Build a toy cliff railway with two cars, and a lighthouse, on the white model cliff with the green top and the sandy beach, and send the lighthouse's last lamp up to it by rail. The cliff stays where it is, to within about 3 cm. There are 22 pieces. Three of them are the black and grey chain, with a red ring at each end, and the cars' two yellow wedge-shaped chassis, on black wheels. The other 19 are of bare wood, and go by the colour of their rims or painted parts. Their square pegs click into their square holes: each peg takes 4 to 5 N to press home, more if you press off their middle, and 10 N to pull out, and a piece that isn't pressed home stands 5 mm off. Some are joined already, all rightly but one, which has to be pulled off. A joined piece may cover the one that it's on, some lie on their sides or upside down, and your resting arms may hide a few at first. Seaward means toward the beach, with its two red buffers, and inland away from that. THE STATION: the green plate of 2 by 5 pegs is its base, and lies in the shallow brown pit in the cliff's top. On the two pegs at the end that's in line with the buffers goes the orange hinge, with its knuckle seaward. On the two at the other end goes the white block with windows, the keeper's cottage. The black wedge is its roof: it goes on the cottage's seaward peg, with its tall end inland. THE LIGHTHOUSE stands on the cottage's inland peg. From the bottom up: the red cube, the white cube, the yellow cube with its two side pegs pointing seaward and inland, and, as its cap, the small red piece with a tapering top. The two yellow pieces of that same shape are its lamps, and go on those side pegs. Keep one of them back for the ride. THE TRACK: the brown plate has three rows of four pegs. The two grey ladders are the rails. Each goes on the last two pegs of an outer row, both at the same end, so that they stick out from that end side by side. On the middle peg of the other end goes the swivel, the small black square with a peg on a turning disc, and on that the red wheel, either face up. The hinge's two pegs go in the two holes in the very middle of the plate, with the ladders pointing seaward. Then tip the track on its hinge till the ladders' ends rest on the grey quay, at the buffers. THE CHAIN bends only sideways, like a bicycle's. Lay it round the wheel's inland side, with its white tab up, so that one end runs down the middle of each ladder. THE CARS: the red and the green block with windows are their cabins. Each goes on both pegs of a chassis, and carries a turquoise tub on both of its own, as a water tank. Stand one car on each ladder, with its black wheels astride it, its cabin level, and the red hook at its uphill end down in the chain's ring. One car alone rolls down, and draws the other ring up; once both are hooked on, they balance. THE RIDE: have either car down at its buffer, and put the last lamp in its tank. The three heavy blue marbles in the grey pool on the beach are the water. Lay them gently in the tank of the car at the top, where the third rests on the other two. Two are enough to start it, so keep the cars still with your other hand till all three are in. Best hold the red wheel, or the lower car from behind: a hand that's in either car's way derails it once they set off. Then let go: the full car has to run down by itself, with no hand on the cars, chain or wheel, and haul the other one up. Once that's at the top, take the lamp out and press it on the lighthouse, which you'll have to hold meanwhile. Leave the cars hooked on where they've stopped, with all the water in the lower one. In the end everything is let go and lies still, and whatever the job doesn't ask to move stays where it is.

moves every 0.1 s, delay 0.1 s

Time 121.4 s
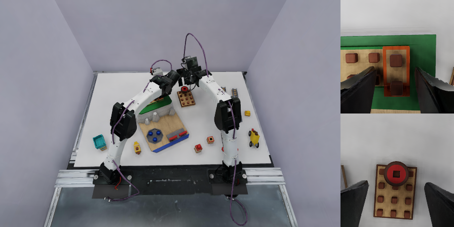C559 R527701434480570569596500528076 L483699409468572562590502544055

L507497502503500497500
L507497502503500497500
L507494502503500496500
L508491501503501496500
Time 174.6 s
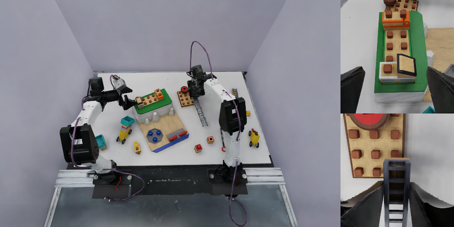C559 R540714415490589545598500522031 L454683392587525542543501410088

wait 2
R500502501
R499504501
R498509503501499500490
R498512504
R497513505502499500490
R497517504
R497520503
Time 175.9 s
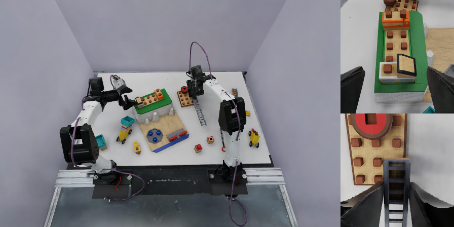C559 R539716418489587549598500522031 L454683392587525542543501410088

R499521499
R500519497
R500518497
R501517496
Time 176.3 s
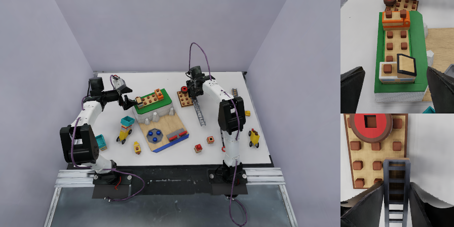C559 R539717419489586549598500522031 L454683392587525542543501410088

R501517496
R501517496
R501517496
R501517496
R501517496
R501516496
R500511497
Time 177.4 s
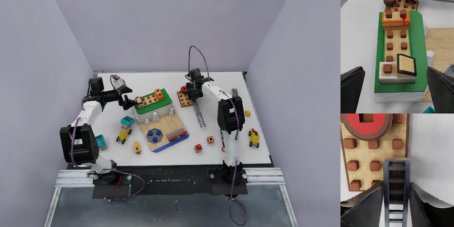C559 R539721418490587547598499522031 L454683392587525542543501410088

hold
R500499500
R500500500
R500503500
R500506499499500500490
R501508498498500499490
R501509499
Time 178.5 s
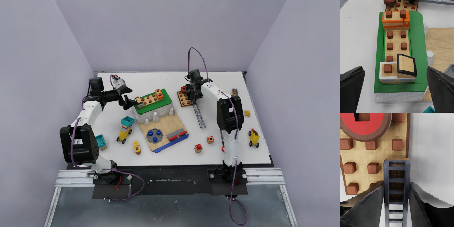C559 R539724417490588546598499522031 L454683392587525542543501410088

R500505499
R501506498
R501506498
R500506498
R501506498
R500506498
R501506498
R501506498
R501506498
R500506498
R500506498
R500506499
R501506498
R501506498
R500506498
R500506498
R501506498
R500506498
R500506498
R501506498
R501506498
R501506498
R500506498
R500506498
R501506498
R501506498
R501506498
R501506498
R501506498
R501508497497500500490
R501511496496500499490
R502517492494500499490
R504523488492500498490
R505529484490500498490
R506534481489500497490
R507536479488500497490
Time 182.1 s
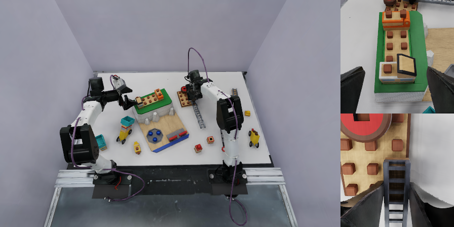C559 R539725417491588546597498522031 L454683392587525542543502410088

R507536477488500497490
R507539476487500497490
R508542474486500496490
R508544473485500496490
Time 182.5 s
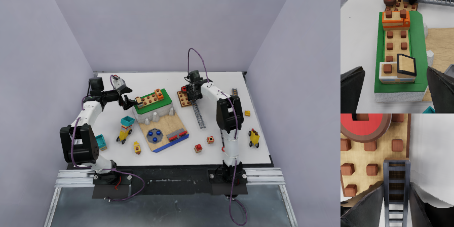C559 R539726417491588546598498522031 L454683392587525542543502410088

R509546472484500496490
R509548470484500496490
R510550469483500496490
R510550469483500496490
R510550469483500496490
R510550469483500495490
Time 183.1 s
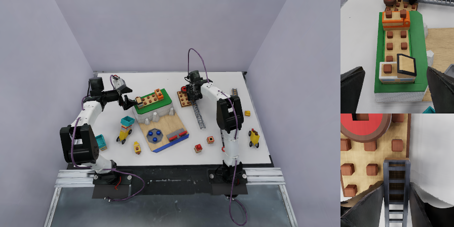C559 R539726417491588546598498522031 L454683392587525542543502410088

R509550469483500495490
R509550469482500495490
R510550469482500495490
R510550469482500495490
R510550469483500495490
R507535479488500497490
R504520488493500498490
R501506497498500500490
R498492506503500501490
R498492506503500501526
R498492506503500501526
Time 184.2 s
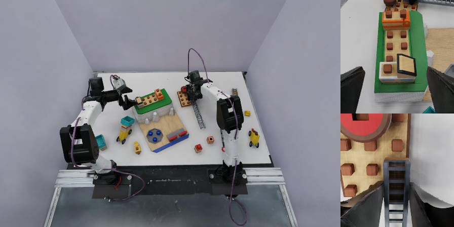C559 R539726417491588546598498522031 L454683392587525542543502410088

R499493505503500501522
R498490505503500501500
R497489504503500502500
R497489504503500502500
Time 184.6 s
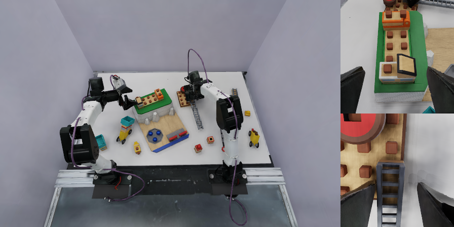C559 R540727418492588547598497522056 L454683392587525542543502410088

R497489504503500502500
R497489504503500502500
R497489504503500502500
R497489504503500502500
R497489504503500502500
R497489503503500502500
R497490502
R498490502
R498491501
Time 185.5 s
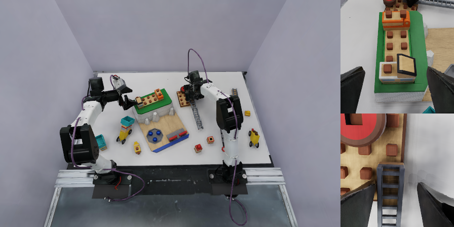C559 R539727419492588548598497522056 L454683392587525542543502410088

R499491500
R499491500
R499491500
R499491500
R499491500
R499491500
R499491500
R499491500
R499491500
R499492500
R499492500
R499492500
R500494499
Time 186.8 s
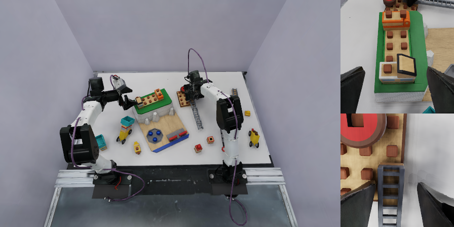C559 R539726419491587548598498521056 L454683392587525542543502410088

R499495499
R500495499
R500496499
R500496499
R500493499
R500490498
R500482497
R500473496
R501462495
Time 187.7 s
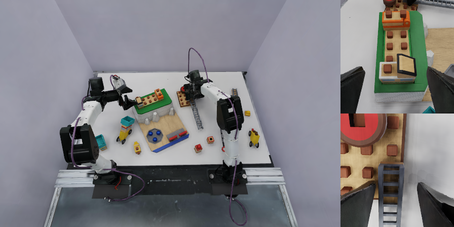C559 R539724419491587549598498521056 L454683392587525542543502410088

R500453495
R506452496
R513456495
R528470497499502500500
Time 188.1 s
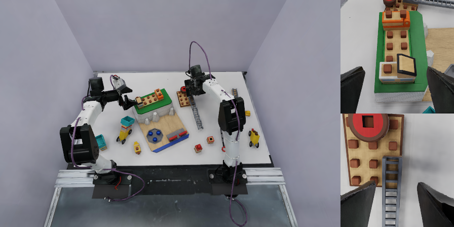C559 R539713419491586550598498521056 L454683392587525542543502410088

R541482500498503499500
R541491501498503499500
R547497505498504499500
R546499505499503499500
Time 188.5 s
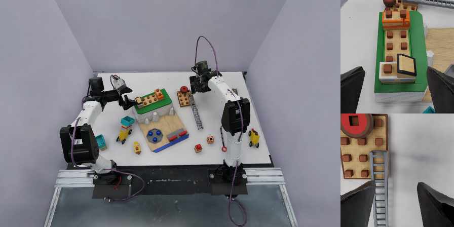C559 R547707419492586551599499517056 L454683392587525542543502410088

R548501505500502499500
R538501503
R540503503500501499500
R540504505500501500500
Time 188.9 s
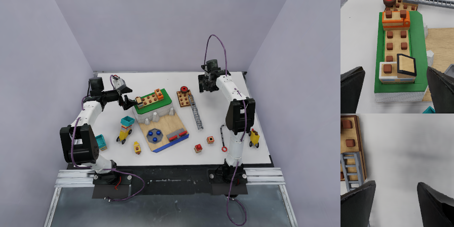C559 R559707421494586551599499513056 L454683392587525542543502410088

R546506507500501500500
R537506505
R540508506500502500500
R539509507500501500500
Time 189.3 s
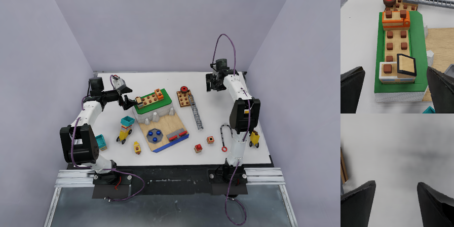C559 R571707423496586552600499508056 L454683392587525542543502410088

R544511509501501500500
R536511508
R541513509500502499500
R541516510499501500500
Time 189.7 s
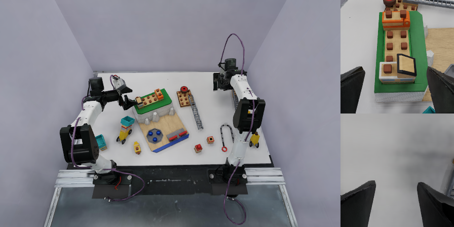C559 R582707424498585553600499505056 L454683392587525542543502410088

R545517512499501500500
R536517512
R540517511499501500500
R540515511499501500500
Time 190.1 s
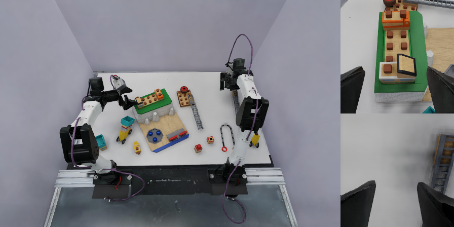C559 R593708426500584554600500501056 L454683392587525542543502410088

R541514513500501500500
R536515510
R534517505498501501500
R528516504
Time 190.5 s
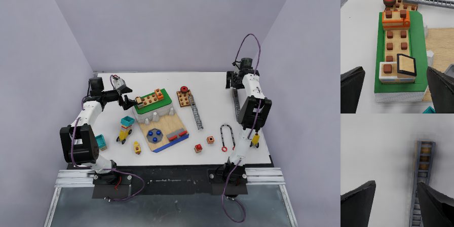C559 R603709429502583556600499498056 L454683392587525542543502410088

R524515505497500501500
R521516504497500501500
R519517502496500501500
R517518499496499501500
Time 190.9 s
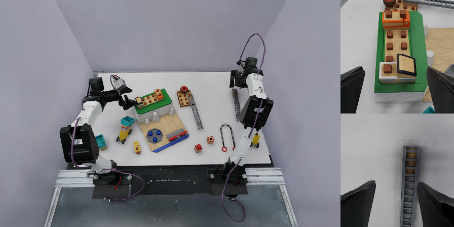C559 R609709431503582557600499496056 L454683392587525542543502410088

R514517499496499501500
R514516499496499501500
R514516500497499501500
R515516501497499501500
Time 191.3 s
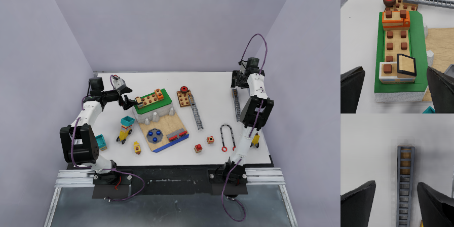C559 R611709431503582557600499495056 L454683392587525542543502410088

R515517499496499501500
R513516499496499501500
R510516499496499501500
R507516498496499501500
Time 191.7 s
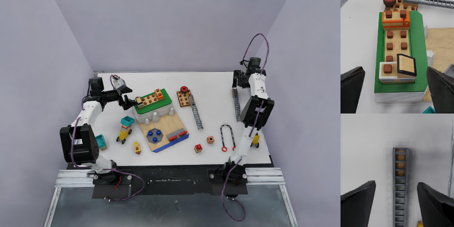C559 R613709432504582557600499495056 L454683392587525542543502410088

R507516498497499501500
R507516498497499501500
R507516498497499501500
R507516498497499501500
R507516498497499501500
R507516498497499501500
R506516498497499501500
R505514499497499501500
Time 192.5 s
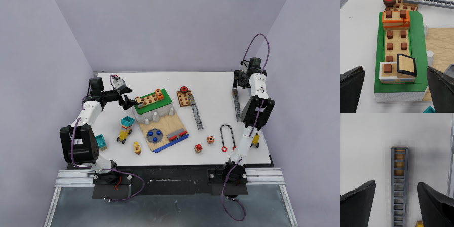C559 R614710432503583556600500495056 L454683392587525542543502410088

R502508500
R499502501
R499498501
R499497501
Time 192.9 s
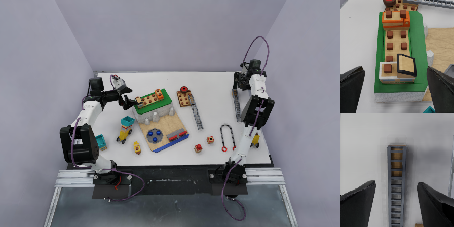C559 R615714431502584554600500495056 L454683392587525542543502410088

R499497501
R499497501
R499497501
R499497501
R499497501
R499497501
R499497501
R499497501
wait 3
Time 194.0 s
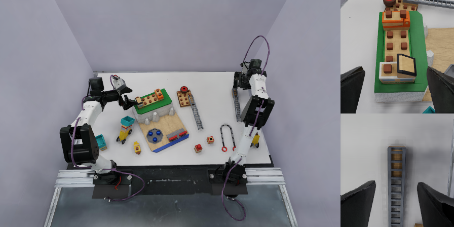C559 R615713432502584555600500496056 L454683392587525542543502410088

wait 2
R500503500
R500505501
R501511502
R501516504
R501522505
R501526506
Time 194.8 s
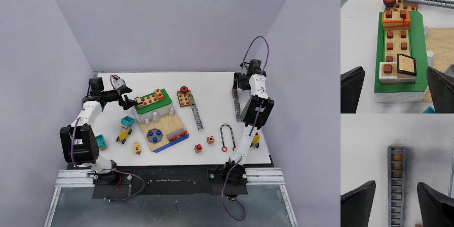C559 R615715432502584554600500496056 L454683392587525542543502410088

R500528505
R500528503
R500523502
R500520501
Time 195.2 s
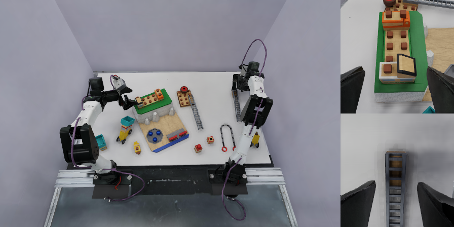C559 R616720433502584554600500496056 L454683392587525542543502410088

R500518501
R500519501
R500517500
R500518499
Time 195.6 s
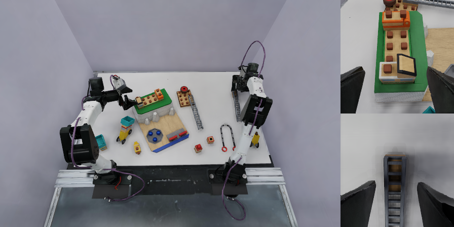C559 R616722434502584555600500496056 L454683392587525542543502410088

R500519498
R499517498
R499517498
R499516498
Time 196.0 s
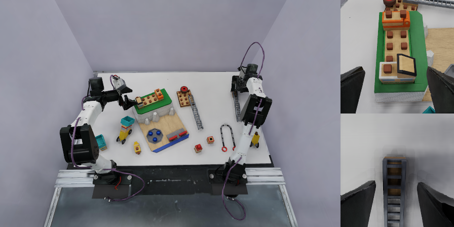C559 R616724435502584555600500496056 L454683392587525542543502410088

R499514498
R499513497
R499513497
R499512496
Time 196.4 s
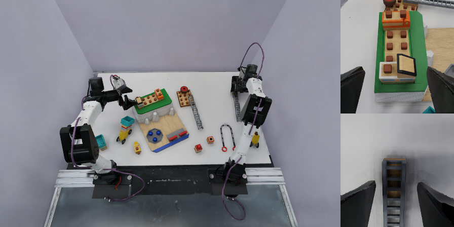C559 R616725435502583555600500496056 L454683392587525542543502410088

R499512496
R499512496
R499511496
R499511497
R499511497
R499511497
R499511497
R499511497
R499510497
